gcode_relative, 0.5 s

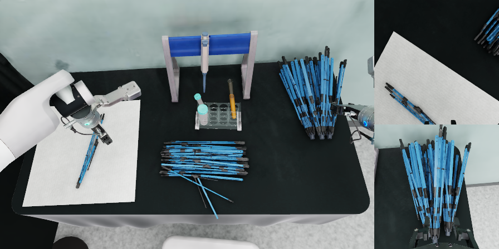R 531 -396 182, 64 -2 -77, -5 -100 -2, 40. L 458 331 143, 7 9 -99, -78 -62 -11, 37. Camera 152 -11 876, 42 10 -90, 3 -100 -9

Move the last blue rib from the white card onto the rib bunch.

T1 G91 G1 X0.0 Y0.0 Z0.0 A0.0 B0.0 C0.0 S39.5
T2 G91 G1 X-55.3 Y117.9 Z-13.2 A-5.4 B3.6 C19.5 S37.6
